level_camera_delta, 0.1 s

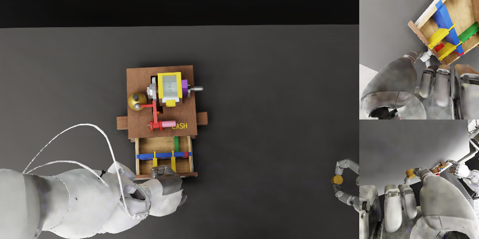R 363 942 78, -48 86 15, -27 2 -96, 20, tips -47 -78 193, -44 -105 193, -23 -75 100, -5 -78 94, 15 -85 83. L -34 996 63, -1 92 39, 100 -2 7, 17, tips -40 84 193, -39 109 193, -17 77 102, 2 78 96, 21 80 84. Camera 1026, 0 97 23, 100 0 0

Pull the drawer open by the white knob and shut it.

R491495505500497500480t500500500 L500500500500500500483m500500500l500500500
